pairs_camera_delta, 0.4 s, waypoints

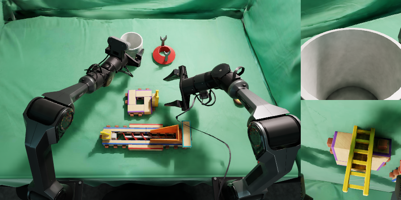R 66 -30 831, -74 18 65, 3 97 -25, 90. L -77 -212 903, 42 -65 64, 89 42 -16, 88. Camera 851, 1 -38 -92

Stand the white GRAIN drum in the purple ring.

R: position x=-1 y=+5 z=-70 rotation rx=+10.8 ry=-10.0 rz=+1.3 grip=-1 | L: position x=+34 y=+97 z=-92 rotation rx=+3.0 ry=+5.6 rz=+9.5 grip=-41
